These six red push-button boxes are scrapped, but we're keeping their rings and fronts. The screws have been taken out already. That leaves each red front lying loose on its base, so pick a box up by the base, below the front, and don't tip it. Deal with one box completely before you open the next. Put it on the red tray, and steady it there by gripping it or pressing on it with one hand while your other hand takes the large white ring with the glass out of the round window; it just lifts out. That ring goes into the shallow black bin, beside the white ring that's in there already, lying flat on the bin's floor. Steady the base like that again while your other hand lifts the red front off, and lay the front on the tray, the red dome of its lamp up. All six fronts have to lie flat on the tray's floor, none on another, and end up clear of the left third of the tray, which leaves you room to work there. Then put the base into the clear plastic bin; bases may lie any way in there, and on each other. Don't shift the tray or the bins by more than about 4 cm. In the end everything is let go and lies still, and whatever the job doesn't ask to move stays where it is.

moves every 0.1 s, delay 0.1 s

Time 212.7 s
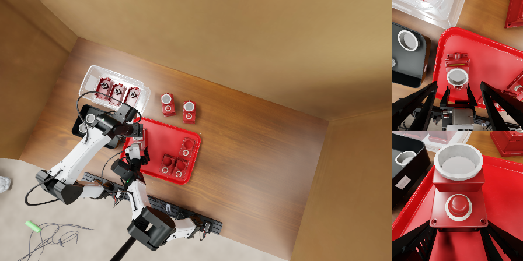C584 R422729252498570571600501502067 L424705270499600499600501503078

R502502500
R502501500
R502501500 L500503498
L499506496501500500500
L498511493
L498511493
L498508494
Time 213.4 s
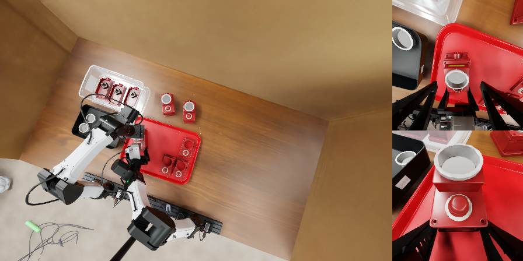C584 R422729252498570571600501503067 L424710269499600498600501503078

L498504496501499500500
L498502497
L499499499
L499500498
R500501499 L499501499
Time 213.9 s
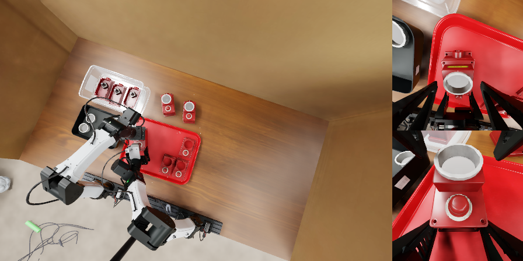C584 R422729252498570571600500502067 L424714267498600497600502503078

R499501499 L499502499
R499501499500500501490
L499497499
L500495500
L500494501
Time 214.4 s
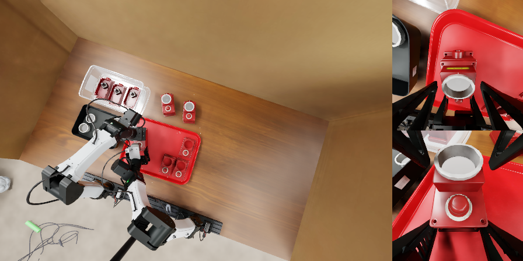C584 R422729252498570571600500502067 L424717266498600497600502503078

L500493501
L500493501
L500493501
L500493501
L499493501
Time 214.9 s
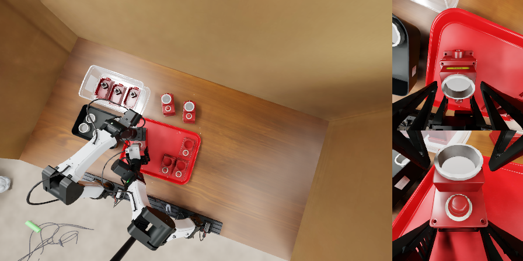C584 R422729252498570572600500502067 L424717266498600497600502503078

L499494502
L499494501
L499494501
L499494501
L499494501
L499494501
L499494501
L499496501
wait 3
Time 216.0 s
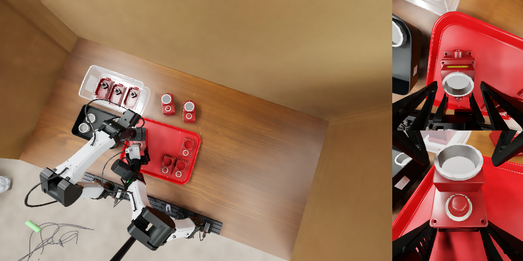C584 R422729252498570572600500502067 L424715266499600499600501503078

R499500500 L500500501500500500468
L500500501500500500468
L500500501500500500484
L500500501500500500495
R500500500 L501490504501500499495
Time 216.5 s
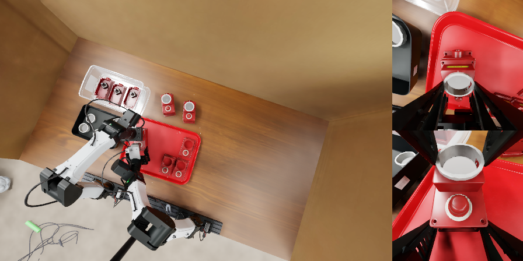C584 R422729252498570572600500502067 L424715266499600499600501503052

L503480507502500499494
L502466510503500498504
L500456514504501498500
L489461515504502498500
L478469516504504498500
L467488513502507499500
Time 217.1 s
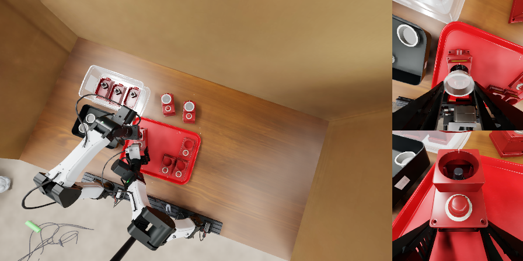C584 R422729252498570572600500502067 L422704268499600499600501504052

L463500510501512499500
L466507505500513500500
L464512503499516500500
L462512505499517500500
L467509505500516500500
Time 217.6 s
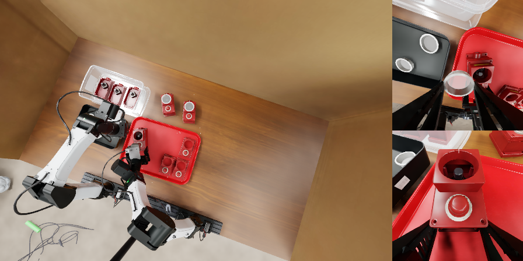C584 R422729252498570572600500502067 L407705271499600499600501495052

L468512505499516500500
L468515505498517500500
L468516505497515500500
L466518505497516500500
L463521505497517500500
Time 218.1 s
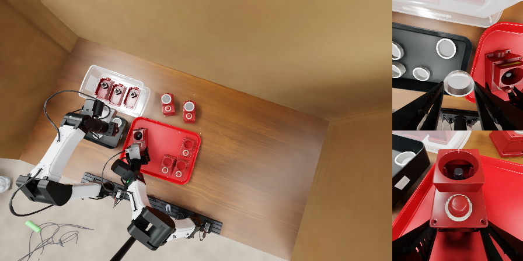C584 R422729252498570572600500502067 L393709273500600499598500481052

L468521503496516500500
L469527502495515500500
L473530502496514500500
L473532500495512500500
L481526497495510500500
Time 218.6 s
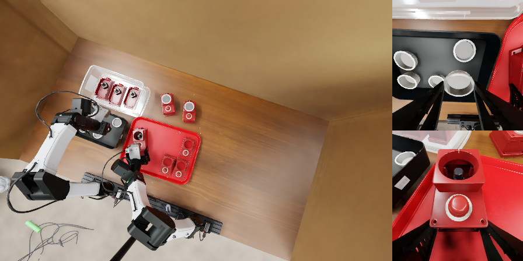C584 R422729252498570572600500502067 L380715276500600500595500468052

L489525498496508500500
L495525498497505500500
L496527497496503500500
L496525495496502500500
L496522496496501500500
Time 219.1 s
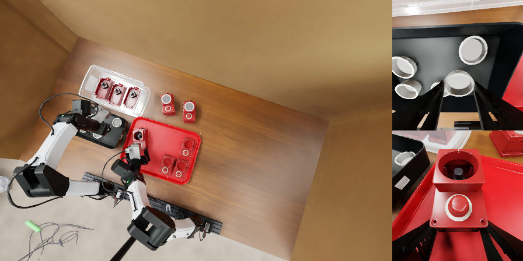C584 R422729252498570572600500502067 L376722276500600500593501463052

L496520496496501500500
L496519496496501500500
L498519497497501500500
L500519498498502500500
L500517497497502500500
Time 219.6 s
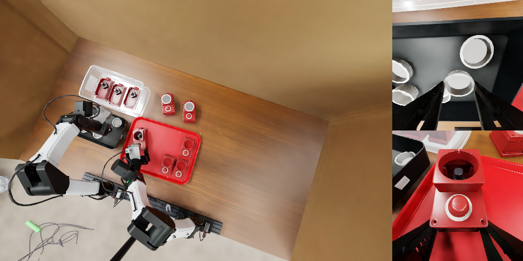C584 R422729252498570572600500502067 L376725277499600502593501462052

L500514495496502500500
L500512496496502500500
L500512497497502500500
L500511497497502500500
L500511496496502500500
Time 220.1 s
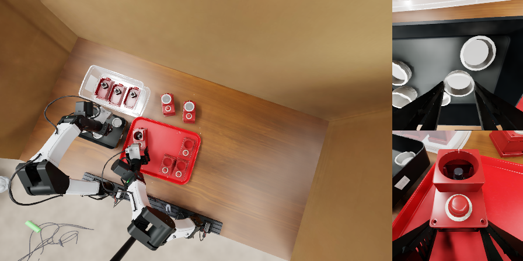C584 R422729252498570572600500502067 L376726277499600502593501462052

L500511496496502500500
L500511496496502500500
L500511496496502500500
L500511496496502500500
L500511496496502500500
L500509497497502500500
L499505498
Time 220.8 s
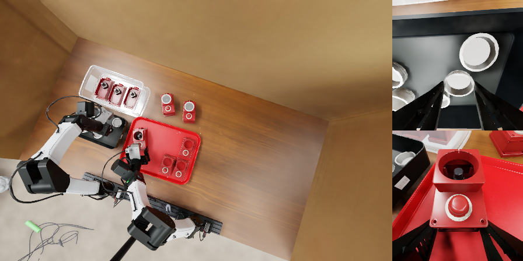C584 R422729252498570572600501502067 L376728276500600500592500462052

hold
hold
hold
L500501500500500500514
L500501500500499500510
